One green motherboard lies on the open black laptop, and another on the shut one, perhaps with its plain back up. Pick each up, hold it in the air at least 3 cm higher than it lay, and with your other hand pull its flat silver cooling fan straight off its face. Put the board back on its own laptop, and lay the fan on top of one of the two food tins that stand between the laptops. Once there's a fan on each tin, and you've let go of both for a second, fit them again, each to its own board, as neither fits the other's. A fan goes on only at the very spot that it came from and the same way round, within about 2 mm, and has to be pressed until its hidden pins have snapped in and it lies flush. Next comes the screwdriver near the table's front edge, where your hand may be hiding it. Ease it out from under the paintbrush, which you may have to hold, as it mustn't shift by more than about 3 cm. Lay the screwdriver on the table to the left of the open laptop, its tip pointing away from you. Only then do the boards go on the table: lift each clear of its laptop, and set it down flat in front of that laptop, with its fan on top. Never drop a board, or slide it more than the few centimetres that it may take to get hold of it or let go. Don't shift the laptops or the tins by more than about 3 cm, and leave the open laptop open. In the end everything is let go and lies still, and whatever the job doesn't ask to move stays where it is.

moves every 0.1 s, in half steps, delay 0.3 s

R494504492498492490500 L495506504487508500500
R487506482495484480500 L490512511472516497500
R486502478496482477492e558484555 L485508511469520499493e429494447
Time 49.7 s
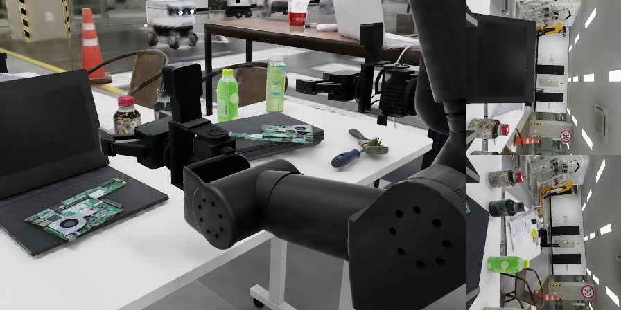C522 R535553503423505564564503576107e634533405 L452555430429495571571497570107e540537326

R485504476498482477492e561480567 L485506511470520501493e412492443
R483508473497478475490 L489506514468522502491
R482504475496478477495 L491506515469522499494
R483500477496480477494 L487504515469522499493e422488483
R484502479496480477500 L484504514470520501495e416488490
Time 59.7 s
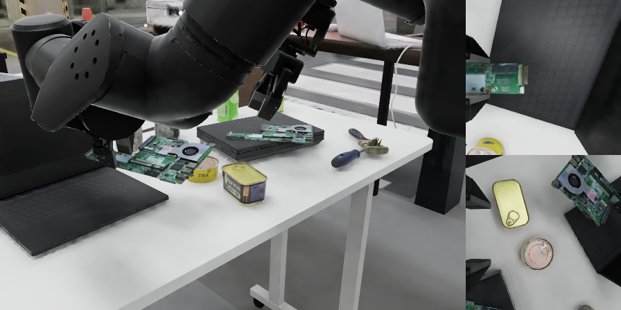C522 R508563469459591490477500597061e604510477 L448574436506598519539480590036e478521356

R434498466 L519502489486466502490
R459498473 L510502493490482502490
R465498476498502501500 L514500496494484501490
R464500479e462484498 L509498496491476500490e473474495
R459498473e459476501 L514498496491478500490e473470499
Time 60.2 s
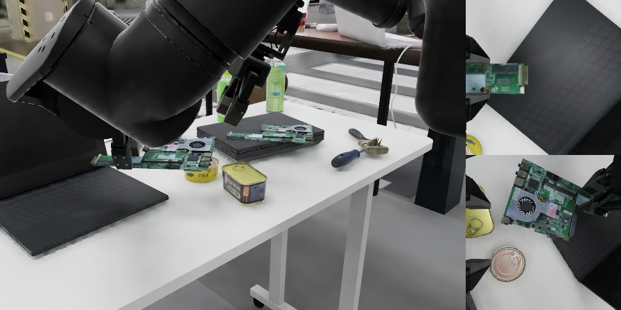C522 R492563461459591489477501597061e588511473 L452574434501600509508491599036e474519347

R476498491 L505498498495490502490
R479498488 L505500498496492502490
R480500485 L505500498496488500490
R478498486e479476507 L505498498496488500490e485482505
R482498489e482472513 L504498498497492499490
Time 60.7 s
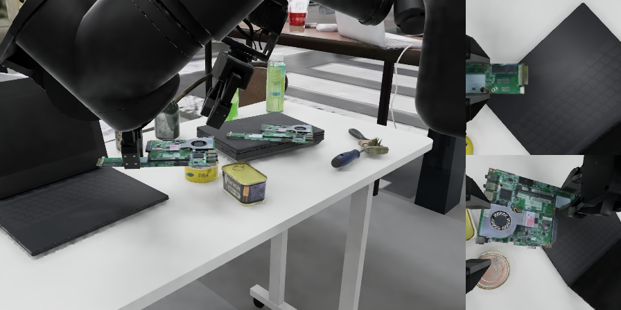C522 R485563457459591489479502598061e580508472 L454574433500600504492496600036e470514346

R487498500 L502498499498494501490
R488500497 L504500498497492499490
R486500489499502498500 L506500499496492500490e483480506
R486498489e484474509 L506500499496492500490e481474507
R491496491e491474515
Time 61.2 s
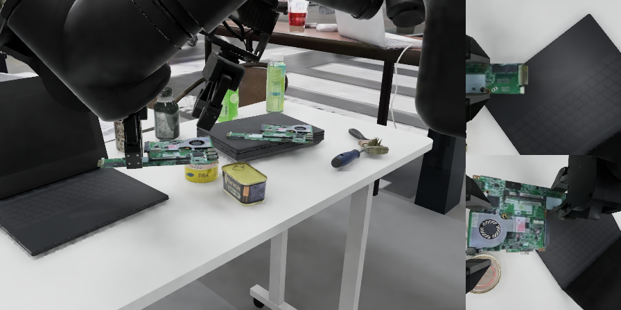C522 R481564455459591489478502598061e576505473 L455574433499600501484499599036e468512347

R498498510
hold
hold
hold
R500514500499500503500
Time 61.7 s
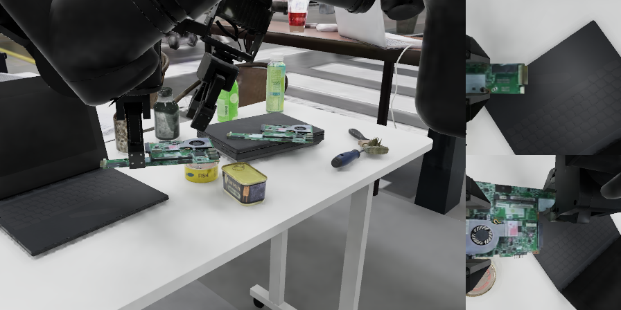C522 R479563453459591489479502598061e574502473 L456574433499600499480501598036e466509348

R497526503
R501530502
R501524502
R500518500e504492509
R502518499501500502500e504490509
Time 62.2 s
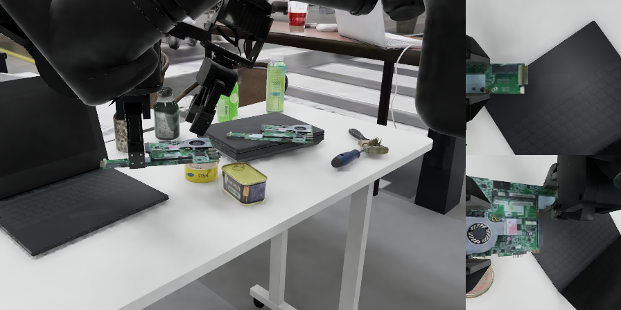C522 R478567454458590489479502598061e575502474 L456574433499600499480501598036e466509348

R502516505
R503516503
R500514500
R499512498
R501506497498502501475
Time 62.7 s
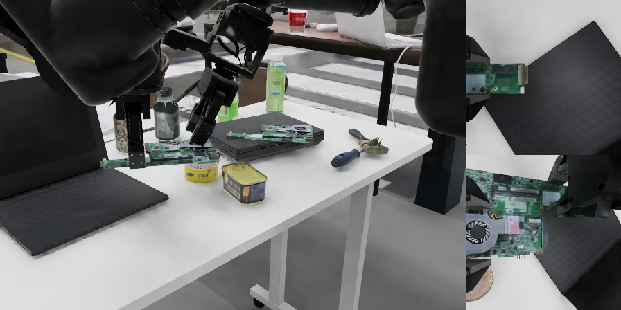C522 R478571454457590490479501598061e575502475 L456574433499600499480501598036e466509348

R500500496498500501475
R501500497500500500482
R500500500500500500486
R500500500500500500486
R500500500500500500486
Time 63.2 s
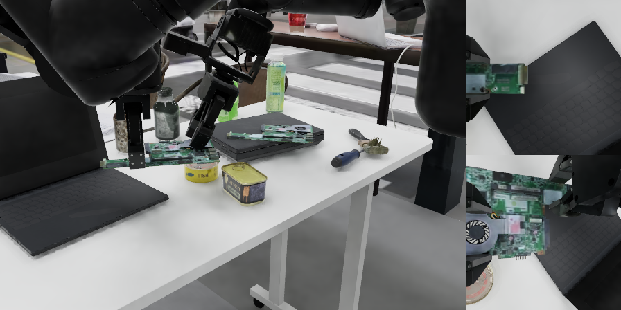C522 R478572454457590489479502598050e576502474 L456574433499600499479501598036e466509348

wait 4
R500494500
R500490500
R500484500
R497480499
R497460499
R497442499
R496458502
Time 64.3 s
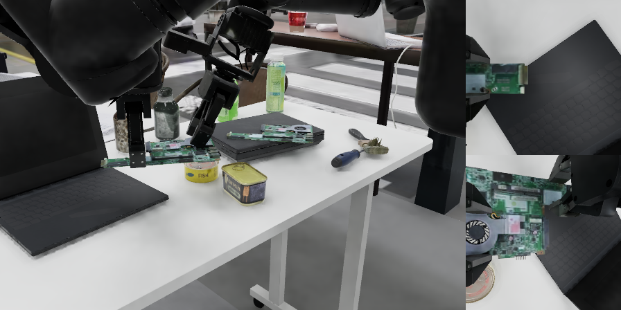C522 R478571454458590490479502598050e576502475 L456574433500600499480501598037e466509348

R496482502e499486507
Re498490505
hold
hold
hold
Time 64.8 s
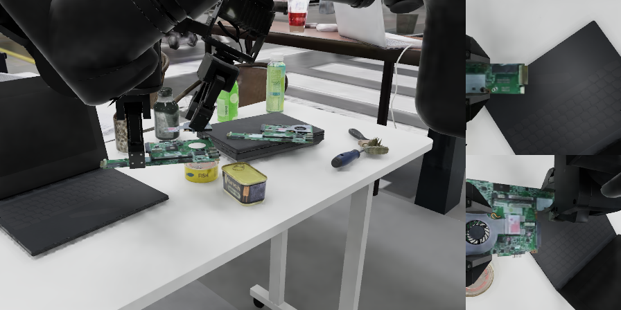C522 R478563454457590489479502598050e575499476 L456574433499600499480501598037e466509348

hold
L473508490
L445516481500496500490
L433516478501494502490
R519504498500512500490 L434514482e481472491
R535510495500524500490 L434516480500496500490e479468497
R542514490496526500490e541534499 L430514477499494503490
